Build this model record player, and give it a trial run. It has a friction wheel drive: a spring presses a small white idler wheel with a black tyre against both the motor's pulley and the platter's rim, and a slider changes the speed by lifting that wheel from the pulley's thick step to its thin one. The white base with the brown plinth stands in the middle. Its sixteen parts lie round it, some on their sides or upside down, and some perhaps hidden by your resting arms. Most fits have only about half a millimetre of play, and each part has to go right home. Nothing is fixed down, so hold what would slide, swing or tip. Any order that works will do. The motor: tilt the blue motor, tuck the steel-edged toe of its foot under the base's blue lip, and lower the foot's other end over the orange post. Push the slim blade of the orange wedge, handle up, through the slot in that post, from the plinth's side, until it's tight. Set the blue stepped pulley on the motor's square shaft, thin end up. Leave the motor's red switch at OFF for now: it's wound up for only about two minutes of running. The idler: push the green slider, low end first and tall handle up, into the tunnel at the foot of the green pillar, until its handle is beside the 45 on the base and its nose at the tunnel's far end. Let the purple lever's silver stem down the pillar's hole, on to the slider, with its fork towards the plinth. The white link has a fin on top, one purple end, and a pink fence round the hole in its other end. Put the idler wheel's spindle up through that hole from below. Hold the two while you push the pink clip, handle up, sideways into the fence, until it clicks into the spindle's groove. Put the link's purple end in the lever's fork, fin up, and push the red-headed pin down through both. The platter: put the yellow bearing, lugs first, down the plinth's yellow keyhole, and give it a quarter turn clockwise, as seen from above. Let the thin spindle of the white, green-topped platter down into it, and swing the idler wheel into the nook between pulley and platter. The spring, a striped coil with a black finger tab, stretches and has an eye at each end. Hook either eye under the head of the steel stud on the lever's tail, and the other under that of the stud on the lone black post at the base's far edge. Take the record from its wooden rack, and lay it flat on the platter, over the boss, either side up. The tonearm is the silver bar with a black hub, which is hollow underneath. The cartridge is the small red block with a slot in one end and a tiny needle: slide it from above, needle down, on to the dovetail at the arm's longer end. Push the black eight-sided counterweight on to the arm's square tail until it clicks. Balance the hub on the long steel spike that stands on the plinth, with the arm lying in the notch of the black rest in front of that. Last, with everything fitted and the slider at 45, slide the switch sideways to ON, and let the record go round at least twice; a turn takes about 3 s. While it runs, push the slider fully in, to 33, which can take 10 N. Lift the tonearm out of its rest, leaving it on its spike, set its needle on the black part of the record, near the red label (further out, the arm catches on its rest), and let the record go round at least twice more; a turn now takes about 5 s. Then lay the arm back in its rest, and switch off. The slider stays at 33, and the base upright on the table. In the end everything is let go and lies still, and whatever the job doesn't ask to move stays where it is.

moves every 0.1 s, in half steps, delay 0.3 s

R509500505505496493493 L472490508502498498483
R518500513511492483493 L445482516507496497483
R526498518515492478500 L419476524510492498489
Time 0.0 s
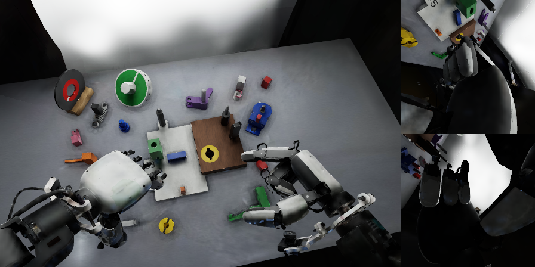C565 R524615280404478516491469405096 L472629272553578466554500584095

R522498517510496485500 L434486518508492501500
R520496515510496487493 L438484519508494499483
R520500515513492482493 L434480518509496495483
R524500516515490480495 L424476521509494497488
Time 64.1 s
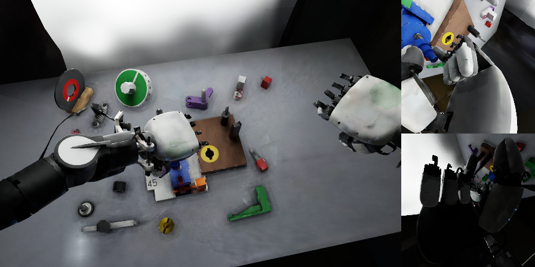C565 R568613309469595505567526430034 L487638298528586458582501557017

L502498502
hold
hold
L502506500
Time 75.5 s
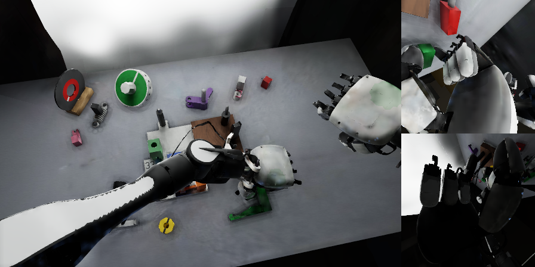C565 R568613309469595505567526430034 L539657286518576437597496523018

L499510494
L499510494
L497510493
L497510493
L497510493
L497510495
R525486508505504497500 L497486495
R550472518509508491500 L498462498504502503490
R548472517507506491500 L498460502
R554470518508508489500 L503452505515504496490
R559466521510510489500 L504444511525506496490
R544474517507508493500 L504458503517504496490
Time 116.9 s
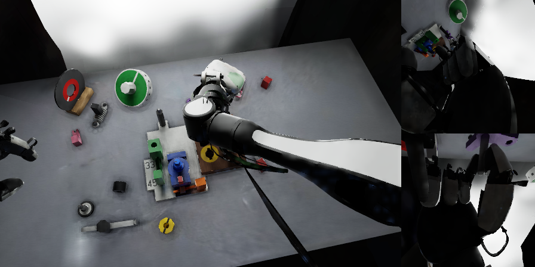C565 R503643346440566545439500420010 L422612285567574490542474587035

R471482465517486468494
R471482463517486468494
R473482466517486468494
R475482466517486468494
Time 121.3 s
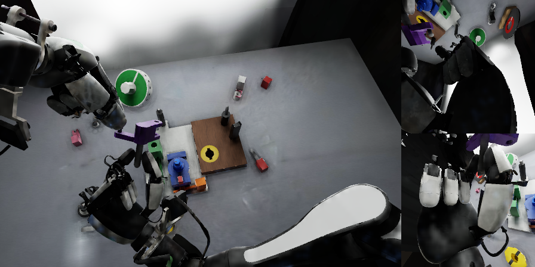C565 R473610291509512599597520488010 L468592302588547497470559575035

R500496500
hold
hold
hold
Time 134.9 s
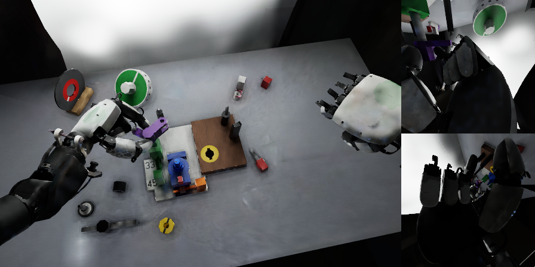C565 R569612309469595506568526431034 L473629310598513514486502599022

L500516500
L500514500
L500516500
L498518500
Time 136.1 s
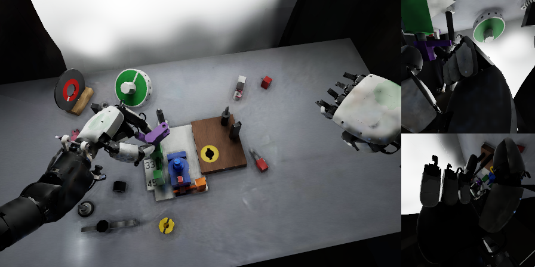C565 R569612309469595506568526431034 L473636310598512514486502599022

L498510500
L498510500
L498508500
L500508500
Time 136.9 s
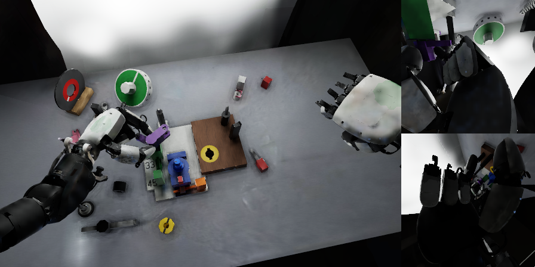C565 R569612309469595506568526431034 L473638310598512514486502599022

L502506500
L502506500
L502506500
L502510500499500504490
L502508502
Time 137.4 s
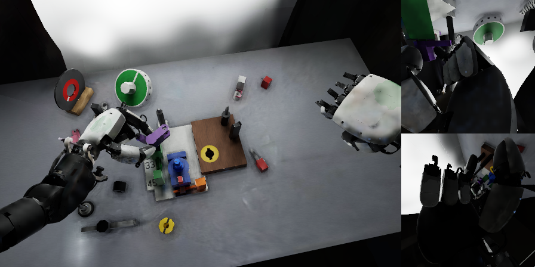C565 R569612309469595506568526431034 L473638310598512514486502599022

L500500500500500500490
hold
L500500500
hold
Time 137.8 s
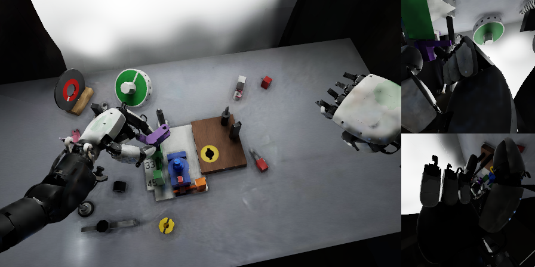C565 R569612309469595506568526431034 L473638310598513514486502599022

L500500498504506499490
L498502498509510495490
L498504500507506497517
L498506502504502501517
L498504500502500500514
L500502498500500498508
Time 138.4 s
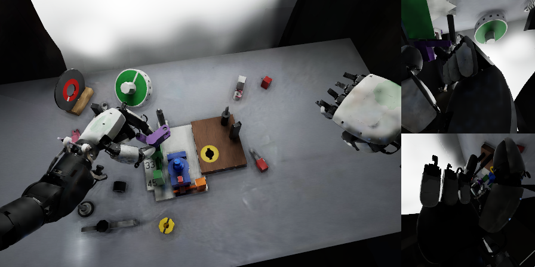C565 R569612309469595506568526431034 L473638310599510510490500599022

L500500498500500500506
L500498500500500500505
L502498500
hold
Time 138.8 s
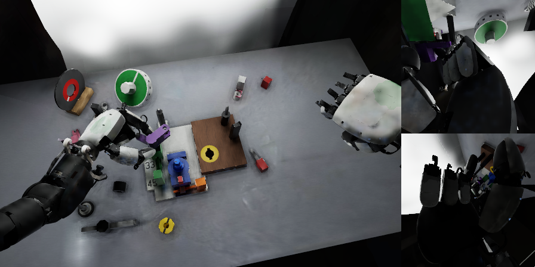C565 R569612309469595506568526431034 L473639310599511510490498600028

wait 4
L500480500
L500462500
L501440494501502504500
L500426490502504510500
L501434470505508521506
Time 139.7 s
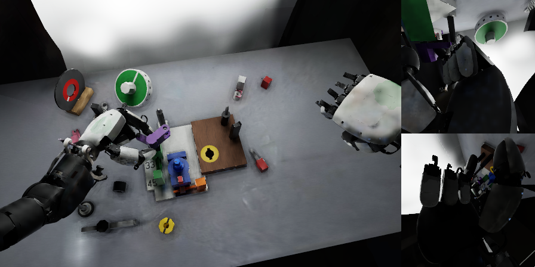C565 R569612309469595506568526431034 L473639310599511510490499600029

L501448452505510531506
L506466434503512533508
L511474429501514533507
L511484427501512533508
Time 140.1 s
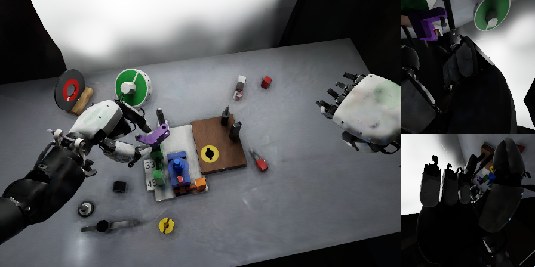C565 R569612309469595506568526431034 L472628307597525507494495600030

L511488425503512531507
L511494425503514533508
L511502425503514535507
L513506429503512533507
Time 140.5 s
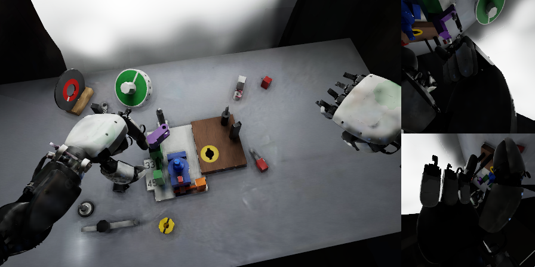C565 R569612309469595506568526431034 L472625294587549500504493600034

L513514429501512533506
L514526433501512533506
L516534436501514533505
L513524457499508518505
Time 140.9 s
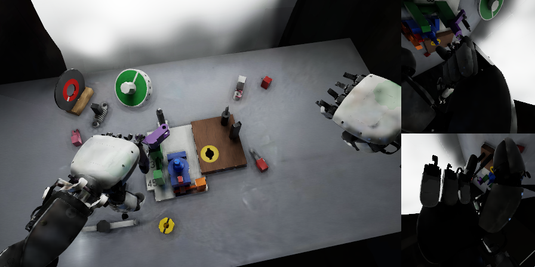C565 R569612309469595506568526431034 L473626281571570495514493599038

L517530466498508514500
L508536475501508520500
L508538473501508520500
L509524481498504510500
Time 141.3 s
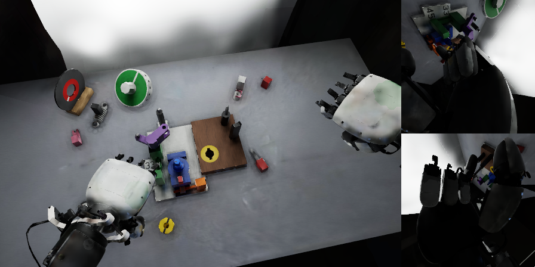C565 R569612309469595506568526431034 L474631272555583492522495597040

L510522485499504508500
L505522493500504512500
L505524493498504512500
L507522493499504508500
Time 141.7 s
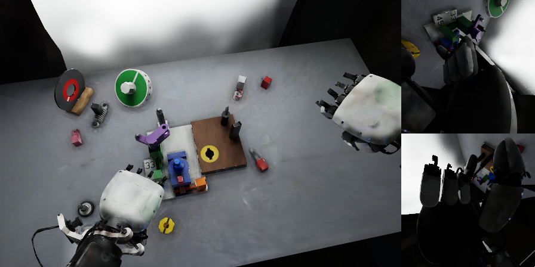C565 R569612309469595506568526431034 L474637269545589491526496596040

L503518496501502506500
L500518498501502508500
L500518498500504510500
L503516496499502506500
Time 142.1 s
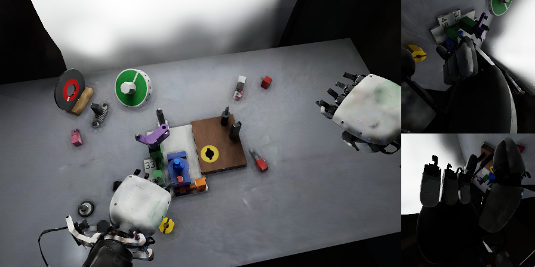C565 R569612309469595506568526431034 L475640268538592490529498596040

L503510496
L500506498
hold
hold
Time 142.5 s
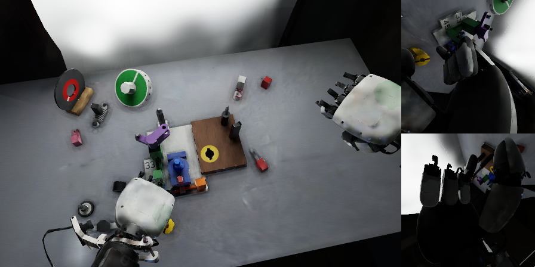C565 R569612309469595506568526431034 L475643268534594490530499595040

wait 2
L519508493
L538512488
L549514483
L538510488
L523514493
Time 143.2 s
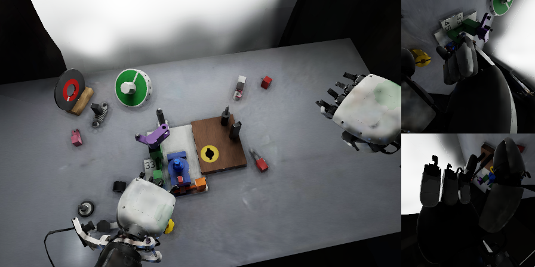C565 R569612309469595506568526431034 L476644267532594491529499596040

L513520496
L507524497
L507522495
L507516497
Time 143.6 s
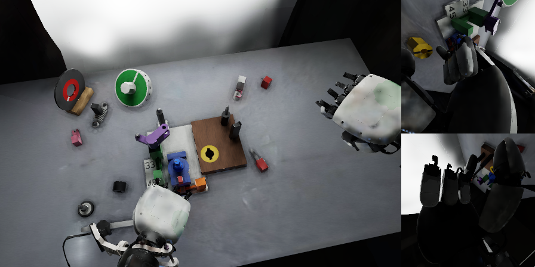C565 R569612309469595506568526431034 L482646265533594490530499595040

L504514499
L502514500
L502516498
L500514498
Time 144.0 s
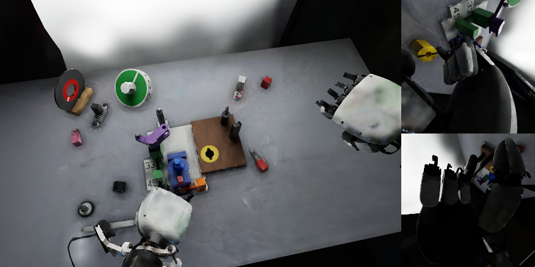C565 R569612309469595506568526431034 L483650265533594490530500595040

L500508500
hold
L500500500502500500460
L502500500502500500460
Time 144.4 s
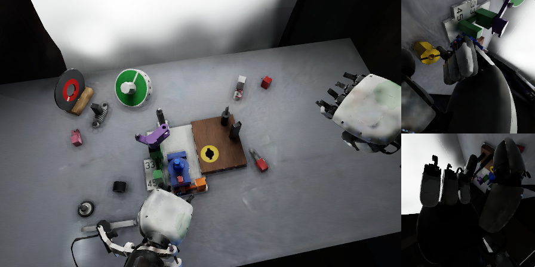C565 R569612309469595506568526431034 L483652265533594490530500595040

L502500498500500500473
L502500498500500500475
L500500500500500500475
L500500500500500500475
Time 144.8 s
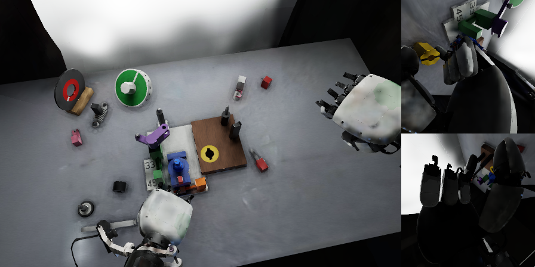C565 R569612309469595506568526431034 L483652265533594491530499595030

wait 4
L502472500
L502444502
L507424509506508487490
L509416522514514474490
L500432528512520476490
L493446535509524479490
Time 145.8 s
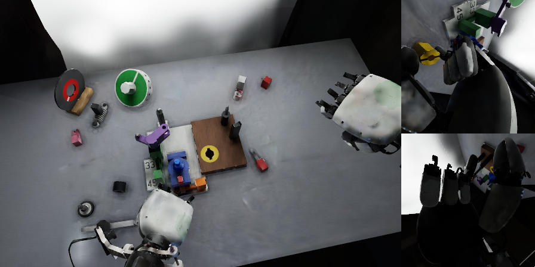C565 R569612309469595506568526431034 L484648264534593489531500595030

L497458544503528482490
L496468552498528486490
L503476561493530493490
L510480566488530498490
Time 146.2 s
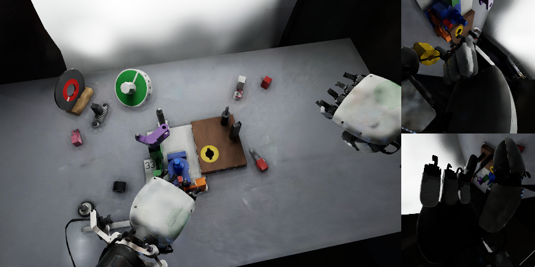C565 R569612309469595506568526431034 L489635268551585486546487588030

L517482571481522507490
L521488574478520511490
L525486546485516504490
L519490523495502507490
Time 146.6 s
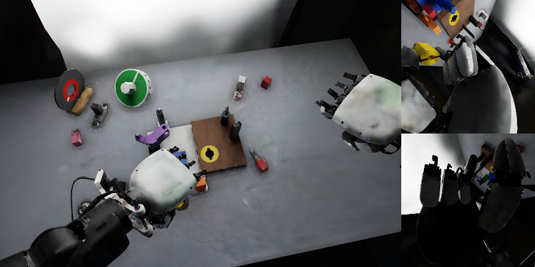C565 R569612309469595506568526431034 L491631277551580469562491578030

L519494523491492519490
L525496536483486530490
L534492554485476534490
L542488557494474529490
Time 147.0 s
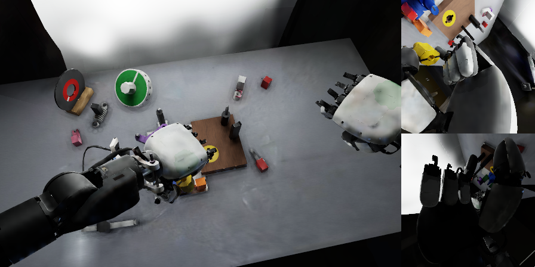C565 R569612309469595506568526431034 L494630284544579457568502573030

L541496539494474523490
L534502531497472522490
L530506531503468519490
L528508529505468517490
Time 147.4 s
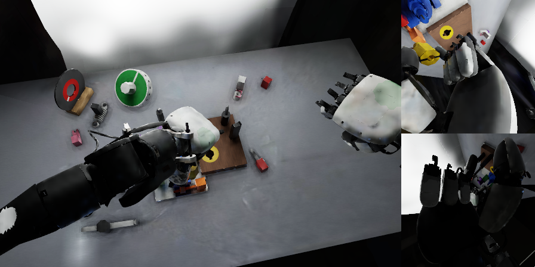C565 R569612309469595506568526431034 L496630292536583457554519582030

L527512524508468515490
L527512524510466512490
L525516524515466510490
L521522519515468508490
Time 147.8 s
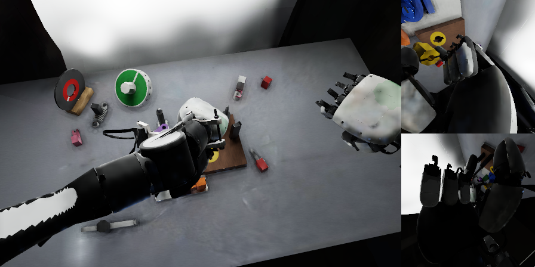C565 R569612309469595506568526431034 L501631299534588467528524593030

L520530517515468506490
L518530515513472506490
L513524508509482505490
L510522503508486503490
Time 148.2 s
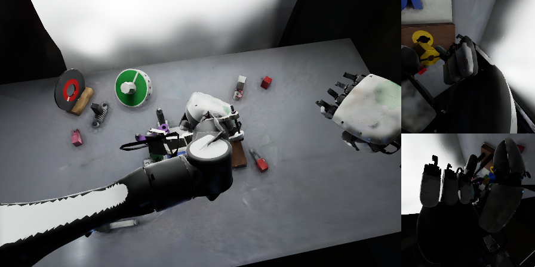C565 R569612309469595506568526431034 L505633305536592487503513599030

L505520505508488503490
L501520504506488503490
L502518502506490503490
L502516502506490503490
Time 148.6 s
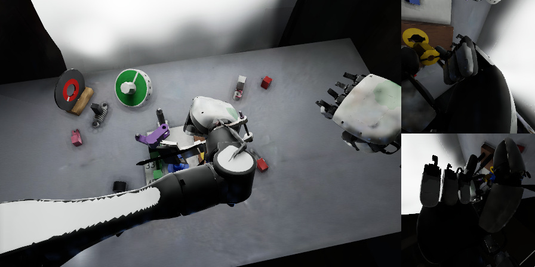C565 R569612309469595506568526431034 L507637307535594498490506599030

L504516503506490503490
L501516504504492501490
L502510502
hold
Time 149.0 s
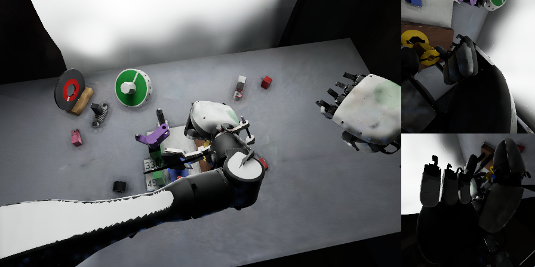C565 R569612309469595506568526431034 L507640308534594505482501598030

hold
hold
L498498502
hold
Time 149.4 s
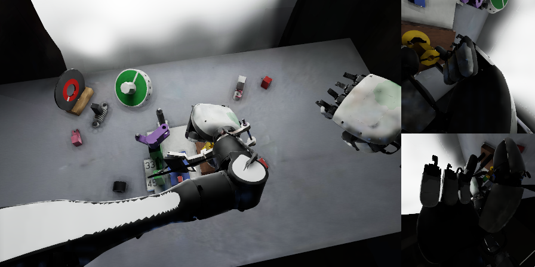C565 R569612309469595506568526431034 L508642308534594507480500598030

hold
hold
L498506502
L496510501
L494514501
L496510499
L496506499
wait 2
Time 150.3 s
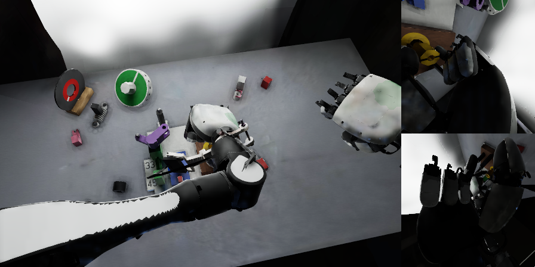C565 R569612309469595506568526431034 L507643308533594507479500598030

L502504498
L502506498
L500506498
L502506498
L502508500
L500508500
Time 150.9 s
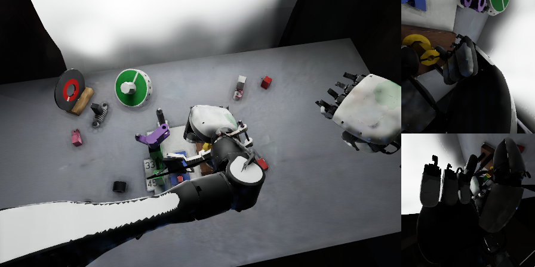C565 R569612309469595506568526431034 L507644308533594507479500598030

L500508498
L500508498
L500510498
L500510498
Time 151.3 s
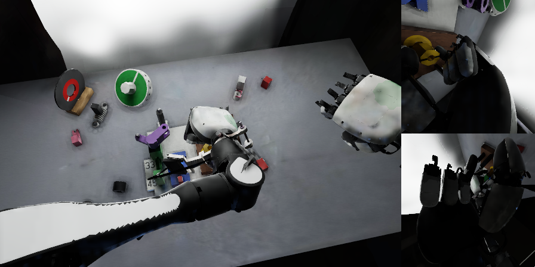C565 R569612309469595506568526431034 L507645308533594507479500598030

L500514498
L500516498
L500512498
L500510498
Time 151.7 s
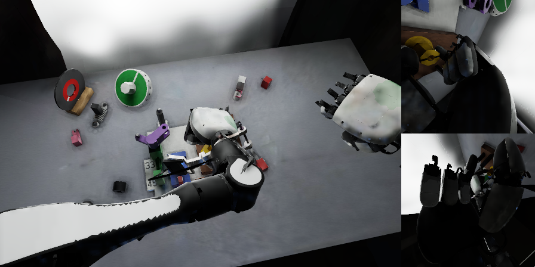C565 R569612309469595506568526431034 L507647308534594507479500598030

L500508498
L500510498
L500510498
L500510498
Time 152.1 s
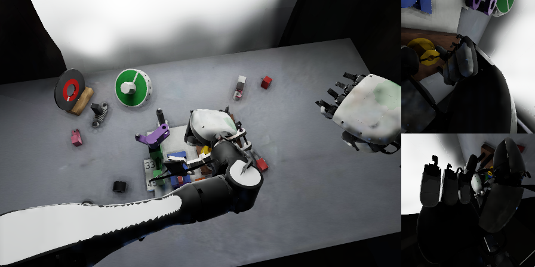C565 R569612309469595506568526431034 L507648308534594507479500598030

L500510498
L500500500
hold
hold
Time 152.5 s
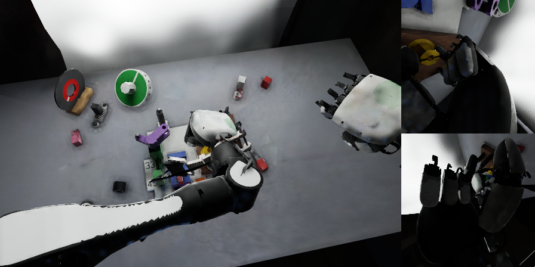C565 R569612309469595506568526431034 L507649308533594508479499598030

hold
L502504498500506500490
L502504498498510500490
L502504498498518500490
L502504498500524500490
L500506498500526498490
L500504498498524498490
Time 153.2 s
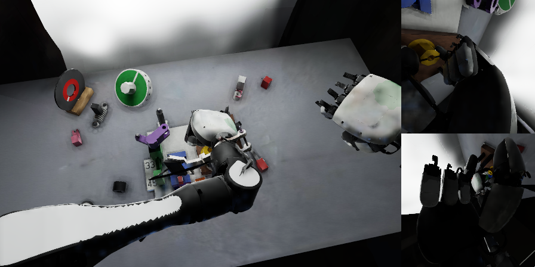C565 R569612309469595506568526431034 L507649308533594506483500599030

L498504498498524500490
L500504498500524500490
L500504498500524498490
L500504498500526500490
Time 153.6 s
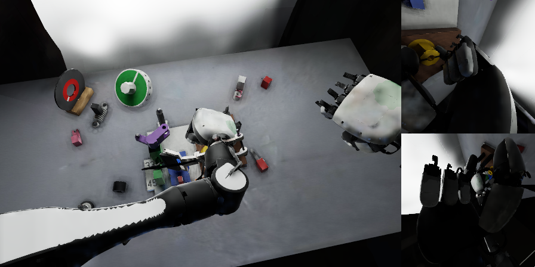C565 R569612309469595506568526431034 L507649309533594500499500600030

L498504498500516500490
L500504498498506500490
L500504498
hold
